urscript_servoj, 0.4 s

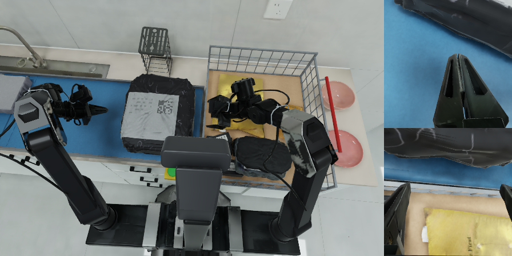R joints 30 109 -78 13 26 -60, 361 -43 178, 22 72 -66, 95 -1 30, 86. L joints 28 111 -81 52 -57 92, 353 362 178, 37 -70 -61, -89 -46 0, 0. Camera -41 2 936, 41 3 -91, 6 -100 0
servoj([0.5219, 1.8989, -1.3578, 0.2255, 0.4563, -1.0427]) # right
rq_move(48) # right
servoj([0.4958, 1.9380, -1.4064, 0.9144, -1.0022, 1.6023]) # left
rq_move(255) # left

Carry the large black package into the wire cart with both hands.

servoj([0.6020, 2.0517, -1.3292, 0.0280, 0.3914, -0.9758]) # right
rq_move(46) # right
servoj([0.3303, 1.9385, -1.1567, 0.4468, -0.9704, 1.3455]) # left
